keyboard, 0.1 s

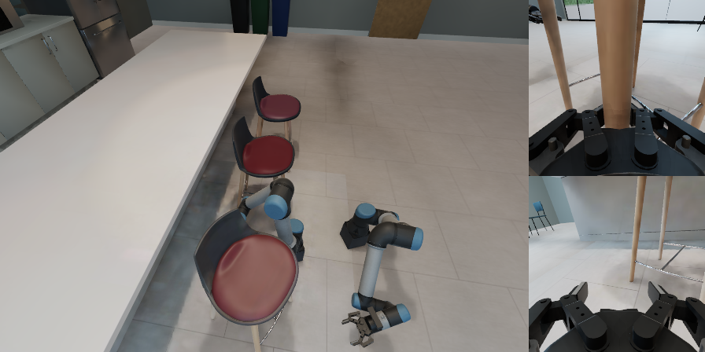R 399 1404 324, -93 28 -24, -21 13 97, 85. L -116 1482 708, 38 37 -84, -91 1 -41, 15. Camera 1746, 0 71 70, 100 0 0

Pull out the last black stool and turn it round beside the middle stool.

L> a5 w1 e1
